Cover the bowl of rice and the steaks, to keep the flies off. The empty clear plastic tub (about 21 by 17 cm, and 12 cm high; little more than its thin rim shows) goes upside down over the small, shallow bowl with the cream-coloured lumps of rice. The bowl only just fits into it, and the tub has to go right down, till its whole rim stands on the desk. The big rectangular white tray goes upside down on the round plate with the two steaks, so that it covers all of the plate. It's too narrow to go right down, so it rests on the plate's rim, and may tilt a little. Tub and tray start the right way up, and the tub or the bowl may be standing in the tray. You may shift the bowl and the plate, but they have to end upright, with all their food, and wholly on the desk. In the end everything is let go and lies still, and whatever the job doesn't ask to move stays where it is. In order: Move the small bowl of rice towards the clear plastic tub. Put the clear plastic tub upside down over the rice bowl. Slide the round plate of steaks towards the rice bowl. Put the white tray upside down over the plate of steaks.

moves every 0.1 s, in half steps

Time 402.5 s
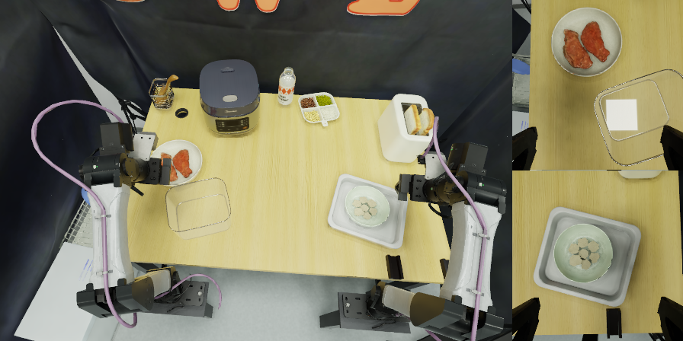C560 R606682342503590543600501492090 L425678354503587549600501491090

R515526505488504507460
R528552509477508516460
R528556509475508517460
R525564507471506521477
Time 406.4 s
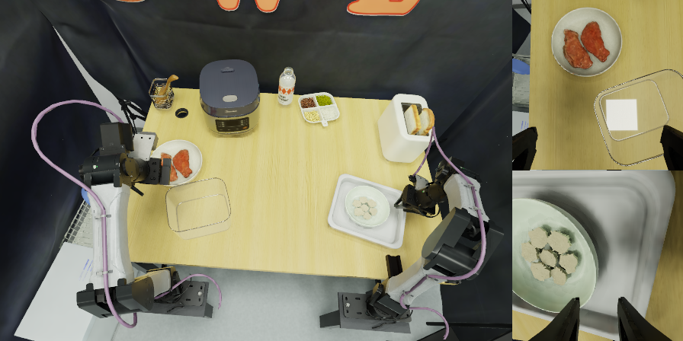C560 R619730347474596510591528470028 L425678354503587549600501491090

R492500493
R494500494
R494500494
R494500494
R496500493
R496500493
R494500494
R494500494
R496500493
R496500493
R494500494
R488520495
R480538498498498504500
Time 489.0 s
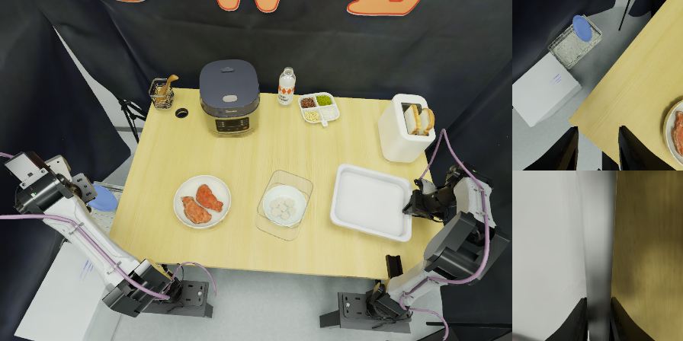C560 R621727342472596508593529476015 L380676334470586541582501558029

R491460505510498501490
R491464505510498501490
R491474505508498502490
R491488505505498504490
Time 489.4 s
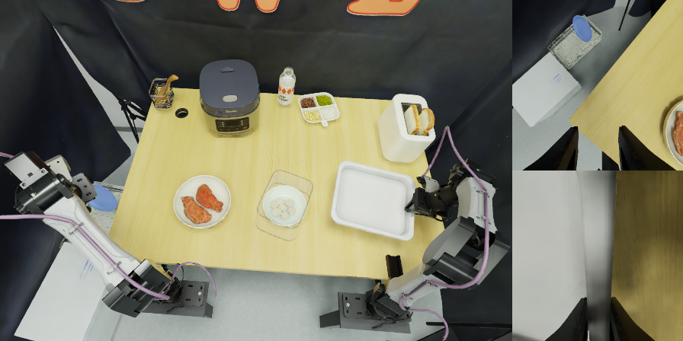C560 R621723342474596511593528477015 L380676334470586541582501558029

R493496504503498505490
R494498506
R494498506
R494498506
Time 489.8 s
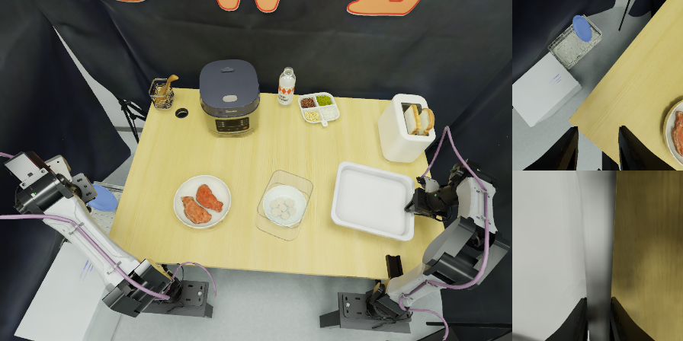C560 R621723342473596510593528478015 L380676334470586541582501558029

R494498506
R494498506
R495498507
R495498507
R494498506
R496498505
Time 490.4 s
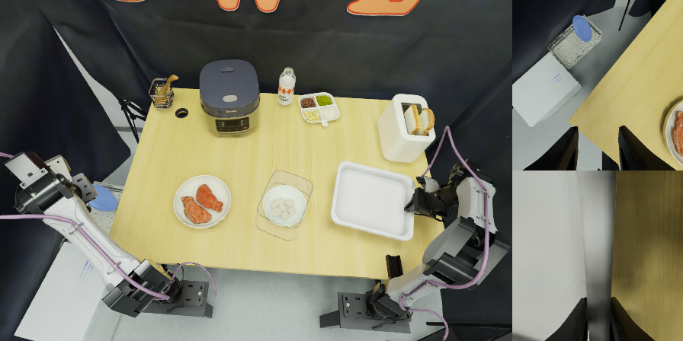C560 R621722342473596511593529478015 L380676334470586541582501558029

R496498505
R496498505
R496498505
R496498505
R498498504
R498500504
hold
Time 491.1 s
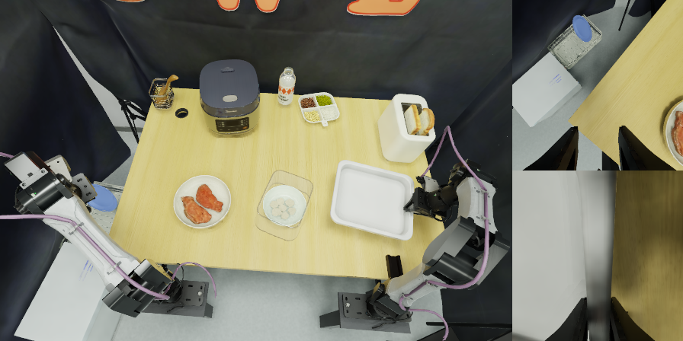C560 R620722342472595511593530478015 L380676334470586541582501558029

hold
hold
R508478523508490491490
R516456544516480479490
R521440557520472470490
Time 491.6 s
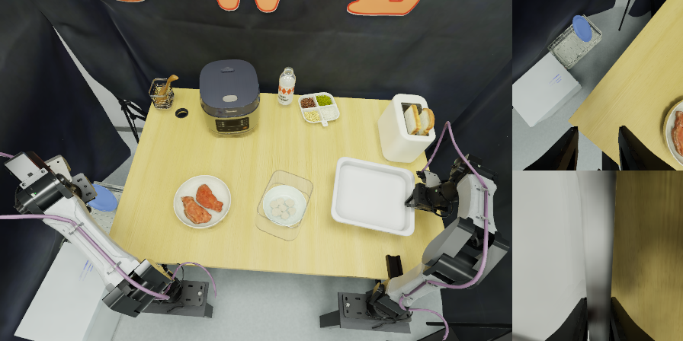C560 R621717347475595516595527486015 L380676334470586541582501558029

R526440554519468464490
R526442545514468460490
R527442542513468458490
R520438546515468457490
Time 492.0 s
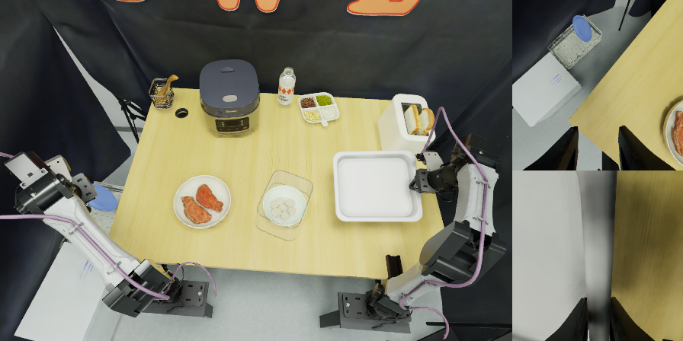C560 R621707355486596524599514504015 L380676334470586541582501558029

R516436548516468459490
R507432552517468461490
R500430553517468461490
R490432554518466462490
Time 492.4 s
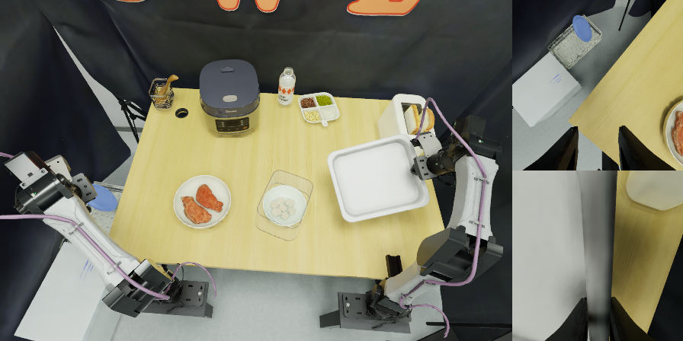C560 R617691364496594535596494527015 L380676334470586541582501558029

R482438554517466465490
R473446553516466468490
R468450553517464469490
R459450553518464471490
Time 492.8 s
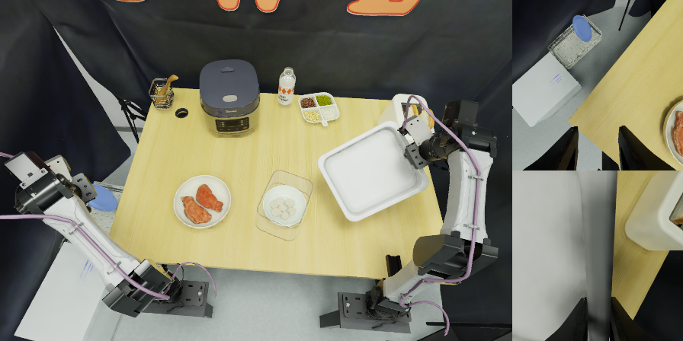C560 R609680369498590544587481545015 L380676334470586541582501558029

R456450553520464470490
R452450553523466471490
R449450552524466473490
R448450553525466472490
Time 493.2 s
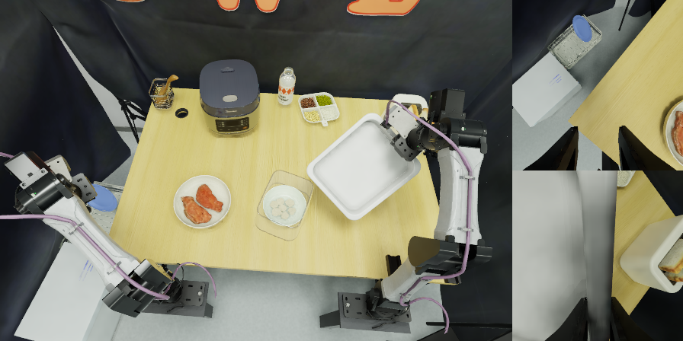C560 R594669374493584553569466564015 L380676334470586541582501558029

R447450556528468472490
R444452555530468471490
R444450555532470472490
R445446557535472473490
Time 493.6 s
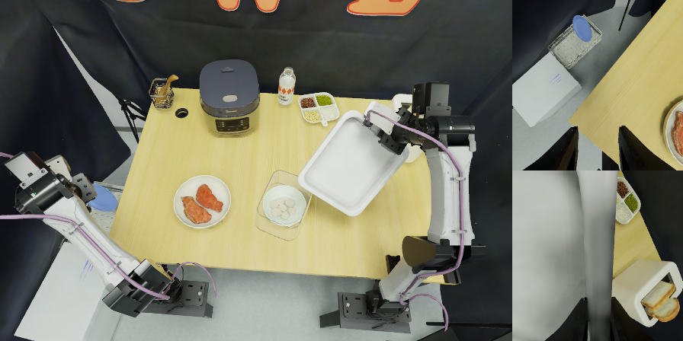C560 R579662376486579559549453574015 L380676334470586541582501558029

R445442561540472473490
R444438567544474472490
R440436569547476473490
R440436569547478473490
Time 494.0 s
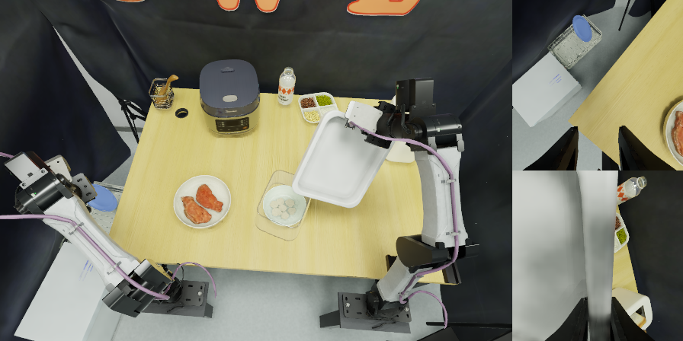C560 R565654377479572566527440575015 L380676334470586541582501558029

R443434570548480475490
R464444567544490480490
R465444564545492481490
R459440565547492482490
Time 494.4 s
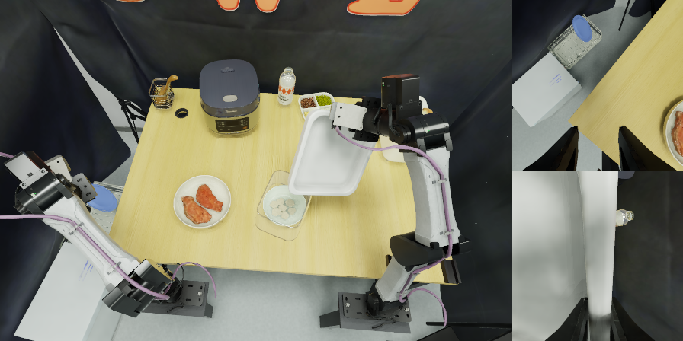C560 R555649379473566570510429570015 L380676334470586541582501558029

R462442563544496484490
R452436565548496487490
R448432567550496487490
R452434565551498489490
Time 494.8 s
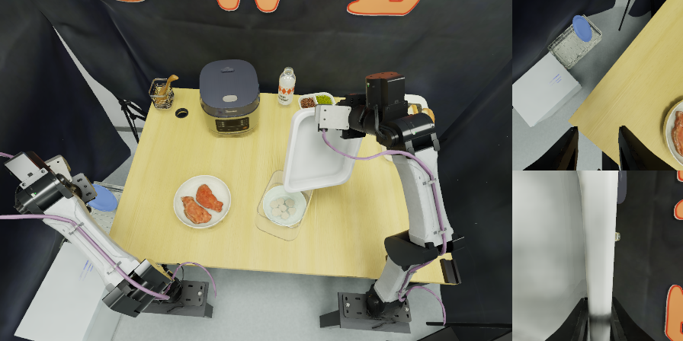C560 R546646380468560573498422563015 L380676334470586541582501558029

R446430563552498491490
R443426565554500494490
R436428565554500494490
R428428564555502499490
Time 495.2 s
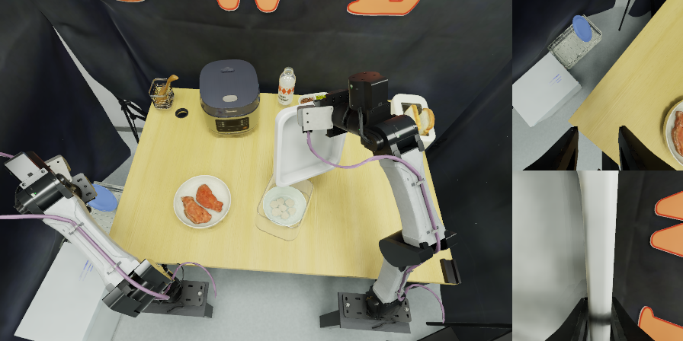C560 R532642381461551577485414549015 L380676334470586541582501558029

R426424563555504503490
R426416561557504507490
R451420558551510508490
R451418556551512512490
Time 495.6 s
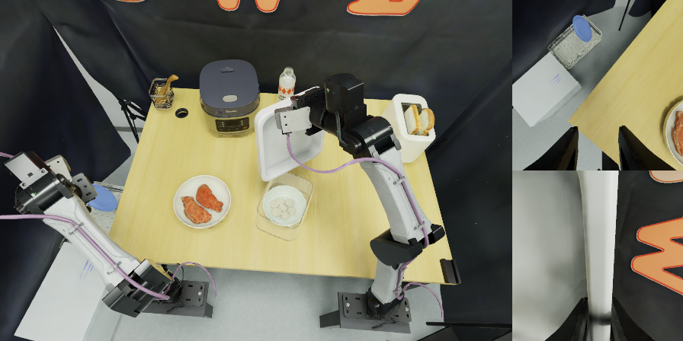C560 R519640382454543578480410538015 L380676334470586541582501558029

R448414553552512514490
R434410549556512517490
R446418550549512518490
R445420548549514520490
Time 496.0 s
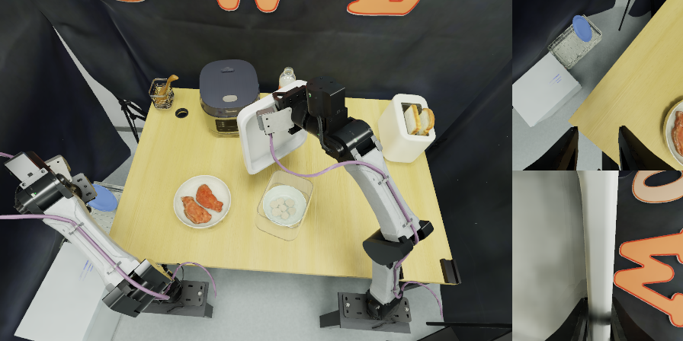C560 R508637382449534579478406527015 L380676334470586541582501558029

R445416545551516524490
R436412546554518526490
R449414541550518527490
R446424538546518529490
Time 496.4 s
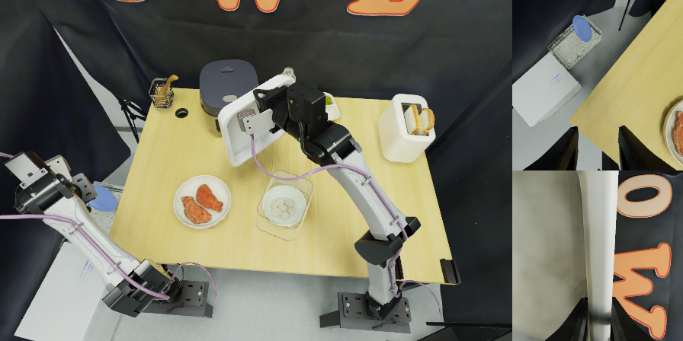C560 R495635383445523580480403515015 L380676334470586541582501558029

R446430538546522531490
R436430537548522535490
R451434535542522533490
R450442529542522536490
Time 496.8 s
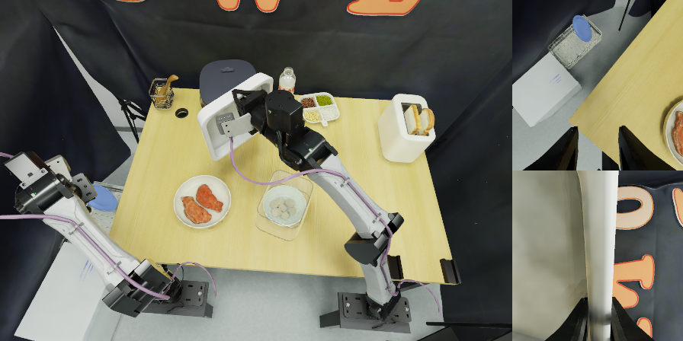C560 R481635382441512580484401503015 L380676334470586541582501558029

R455442526542524541490
R449436520546526548490
R465436520539524544490
R466446513537524548490
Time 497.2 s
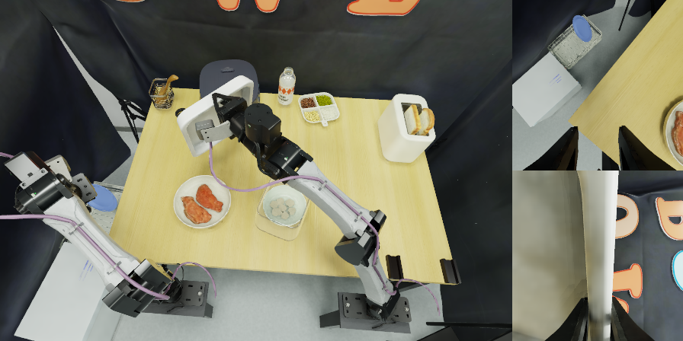C560 R470636382441502580490401494015 L380676334470586541582501558029

R469456511534524552490
R470458508535526556490
R467470498534524559490
R469482490530524561490
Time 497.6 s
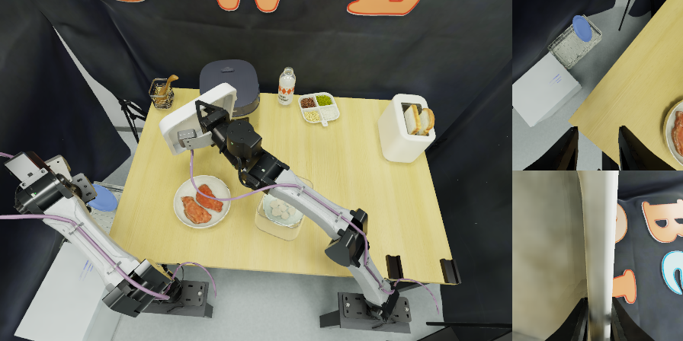C560 R457641379441489580500401486015 L380676334470586541582501558029

R485480490528524560490
R497484488527524563490
R512488484525522564490
R522488485522522563490
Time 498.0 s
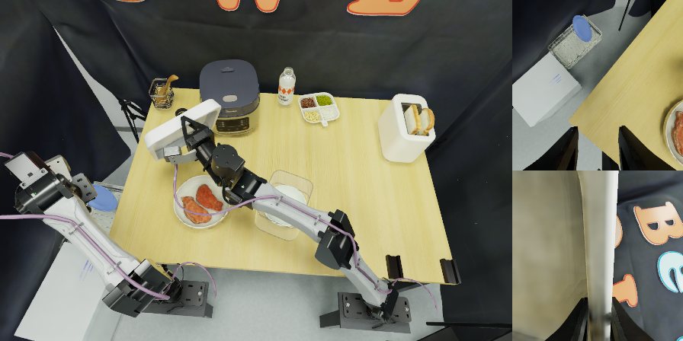C560 R447651375443479579510402481015 L380676334470586541582501558029

R528498481520522562490
R536506479518520559490
R542518476515518558490
R548498487513518555490
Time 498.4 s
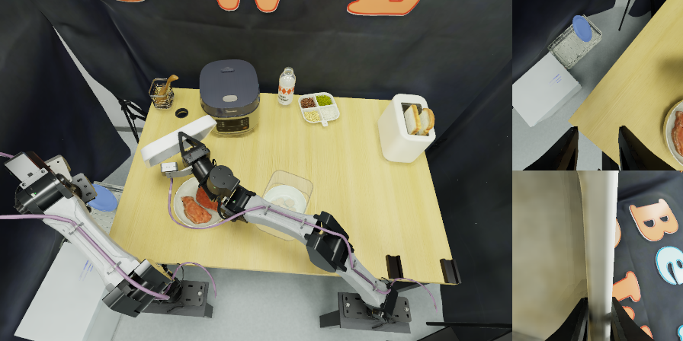C560 R444661370446472579518404478015 L380676334470586541582501558029

R556500489513518550490
R562508487511518547490
R565506488509518543490
R562500492509518543490
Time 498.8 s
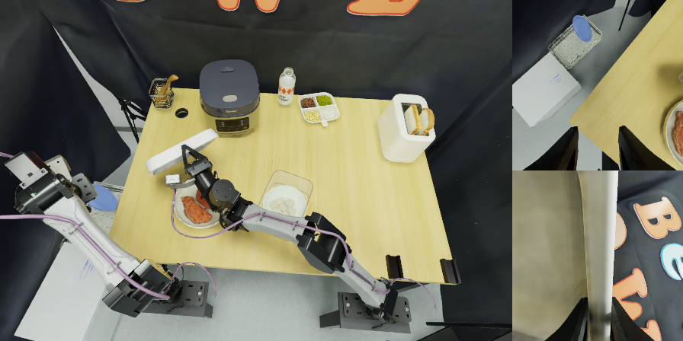C560 R444673368447471580519404478015 L380676334470586541582501558029

R562482495511518547490
R548492500508514537490
R534520503501510522490
R528526505500510516490
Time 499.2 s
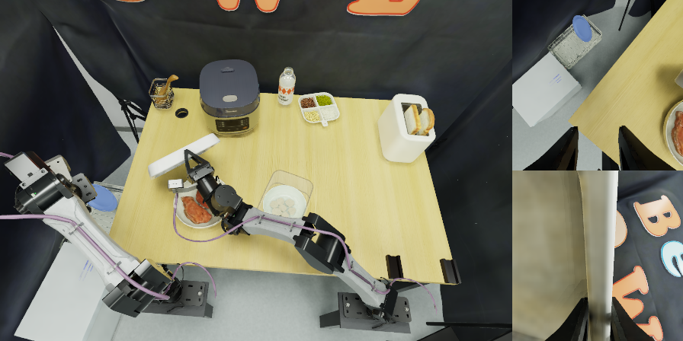C560 R445677367447471580520404478015 L380676334470586541582501558029

R517538506498508508490
R509538508497506506490
R507540508496504505490
R511526507498506508490
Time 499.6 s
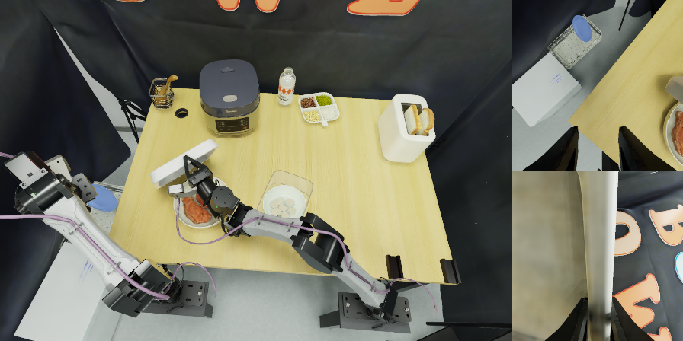C560 R443685367443479579511402482015 L380676334470586541582501558029

R514522508499508510490
R517514509500510512490
R518510511501510513490
R518508511501510513490
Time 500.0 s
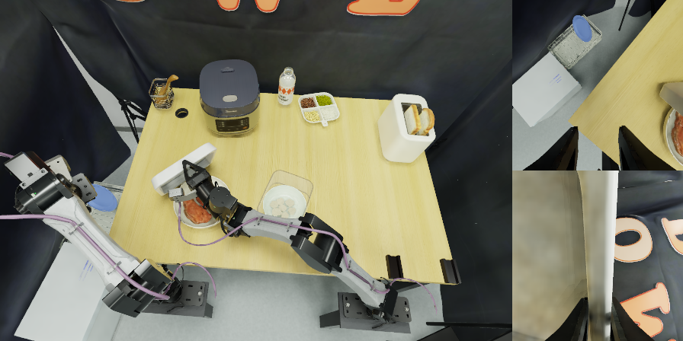C560 R441691366439485578505401485015 L380676334470586541582501558029

R518504511502510515490
R519502512503512517490
R517504513502512515490
R514510513501510513490
R514514513500510512490
R514512513500510512490
R514512513500510512490
R514514513500510512490
R514514513500510512490
R514512513500510512490
R514514513500512512490
R514514513500512512490
R514512513500512512490
R515512514500512512490
R515512514500512512490
R514514513500512512490
R514512513500512512490
R515514514500512512490
R527498515497516515532
R539484517495522519532
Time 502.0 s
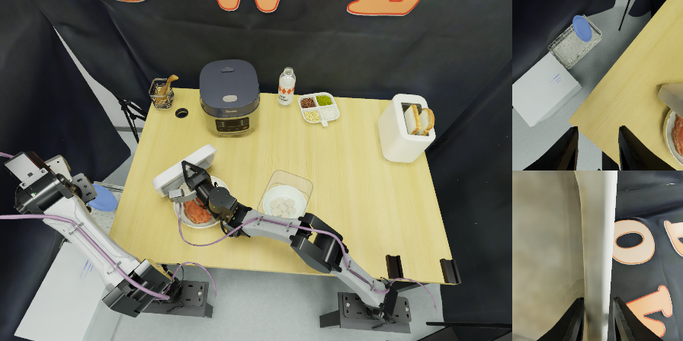C560 R440692366439486578504401486033 L380676334470586541582501558029

R560482505490524519524
R579480494486528520500
R586500481486528515500
R584512477487526514500
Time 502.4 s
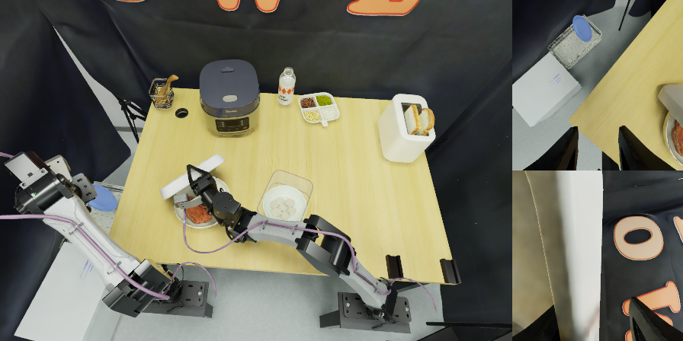C560 R446695361440493580501400492046 L380676334470586541582501558029

R569512488491524517500
R565522493493524516500
R560522496494524517500
R561524493493524516500
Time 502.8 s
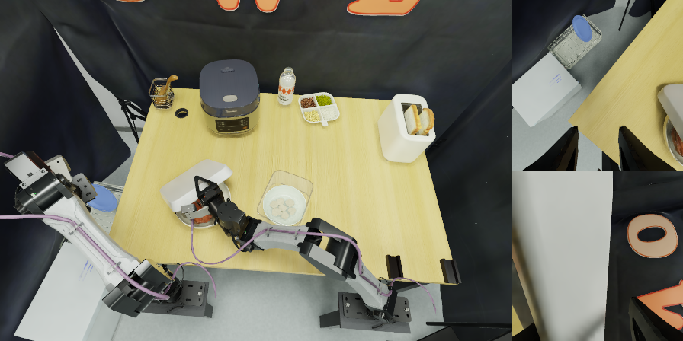C560 R450704357441501580496400499046 L380676334470586541582501558029

R553498500498524520500
R549480502501522522500
R547470505502522524500
R548470503502522524500
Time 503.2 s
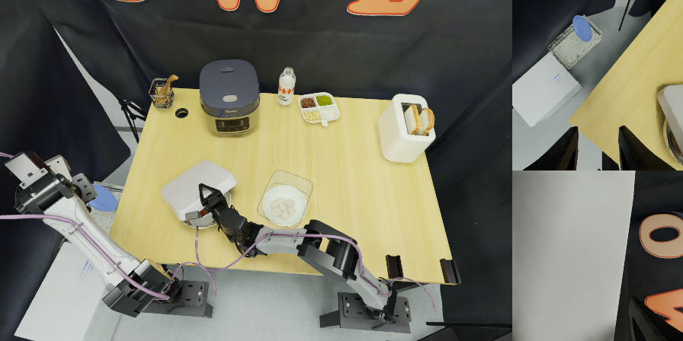C560 R453711354441506581493400502046 L380676334470586541582501558029

R546466504503522526500
R544462505503524526500
R543458507506524527500
R542456508506524527500
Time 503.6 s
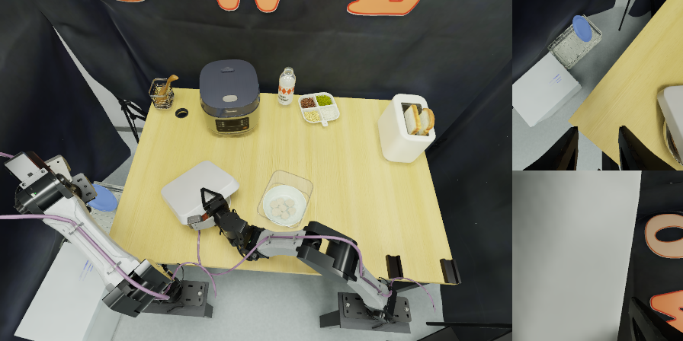C560 R454714352442509581491400504046 L380676334470586541582501558029

R544458509506522527500
R543456510506522527500
R540450514506522527500
R537444516506522527500
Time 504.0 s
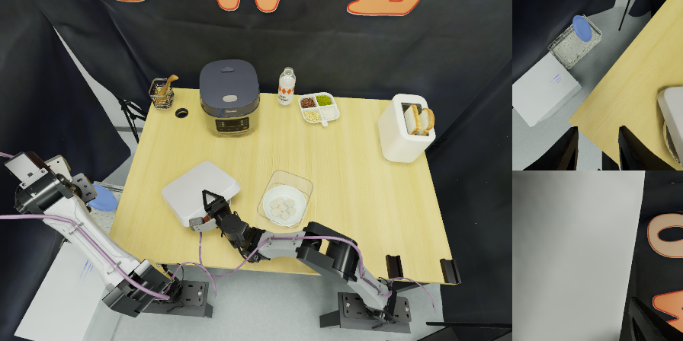C560 R455716351442510581491401505046 L380676334470586541582501558029

R537444516508524526500
R537444516508524526500
R537448516508522526500
R535448517508522526500
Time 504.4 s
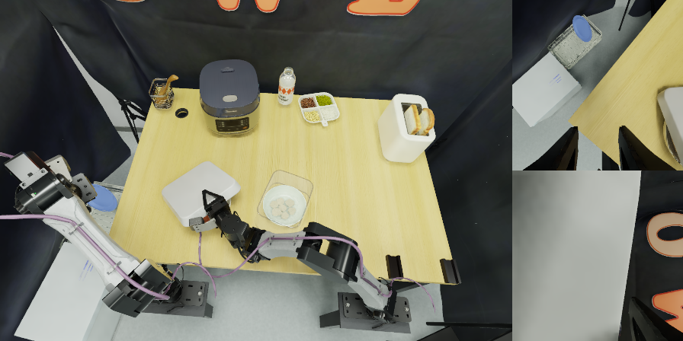C560 R455716351442509581492401505046 L380676334470586541582501558029

R535448517508522526500
R535448517508522526500
R535448517508522526500
R535448517508522526500
R532448516507520524500
R527452515507518521500
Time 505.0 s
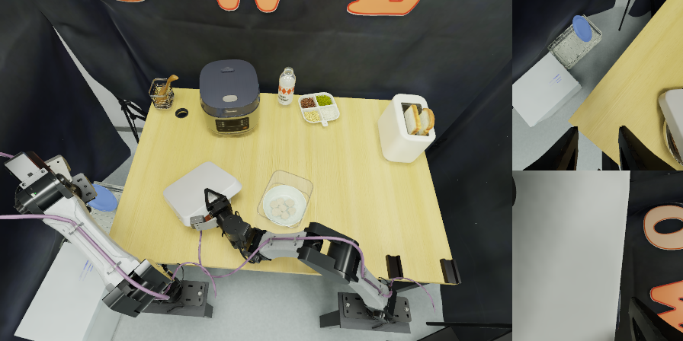C560 R456714352444507583495400505046 L380676334470586541582501558029

R520462511505514518500
R518472511506512515500
R517476509505512513500
R517478509504512511500
